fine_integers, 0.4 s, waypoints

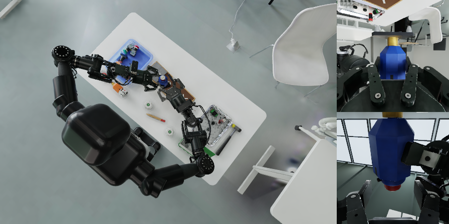R 397 43 325, 27 95 18, -96 28 0, 67. L 397 50 267, 55 -76 -34, 81 59 -1, 50. Camera 143 -203 1316, 14 11 -98, 65 -76 0
39675,4274,32463,-8899,11814,10627,6725,39652,4989,26736,8940,17584,-6344,4991

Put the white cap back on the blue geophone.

37640,869,32150,-10155,12602,10349,6799,39644,4981,26732,8946,17596,-6342,765
